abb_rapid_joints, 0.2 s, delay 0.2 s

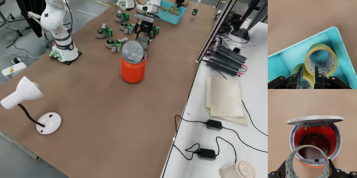R joints 28 15 -3 -101 -24 104 122, 567 -372 269, 1 -46 -89, -100 -2 0, 80. L joints 14 16 -13 -117 6 132 27, 590 556 156, 0 0 -100, -48 -88 0, 28. Camera 850 -1141 863, -22 54 -81, 89 45 6
T_ROB_R: MoveAbsJ [28.3,15.4,-3.4,-100.9,-23.8,103.8,122.4], vmax, fine, tool0;
T_ROB_R: g_MoveTo 80.4;
T_ROB_L: MoveAbsJ [14.3,16.0,-12.8,-116.6,6.0,132.3,27.4], vmax, fine, tool0;
T_ROB_L: g_MoveTo 28.4;

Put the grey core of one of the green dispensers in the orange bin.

T_ROB_R: MoveAbsJ [28.3,15.4,-3.5,-100.9,-23.9,103.8,122.4], vmax, fine, tool0;
T_ROB_R: g_MoveTo 57.8;
T_ROB_L: MoveAbsJ [15.1,16.6,-12.6,-115.5,6.1,132.0,29.4], vmax, fine, tool0;
T_ROB_L: g_MoveTo 28.1;
